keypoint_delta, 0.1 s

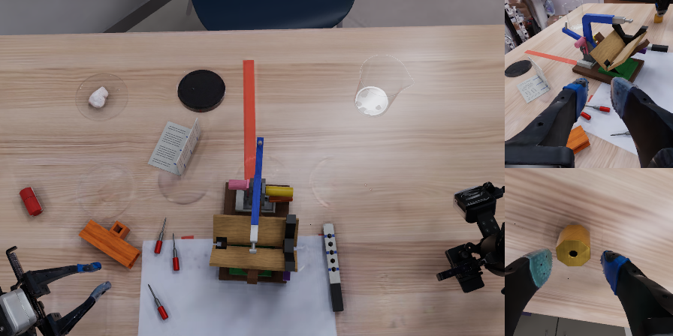R 330 782 121, 1 100 0, 95 -1 32, 42. L -191 662 90, 86 11 50, 49 14 -86, 19. Camera 814, 0 94 33, 100 0 0

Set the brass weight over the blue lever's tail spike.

R498506500493501498502501501 L500500500500501500500501500
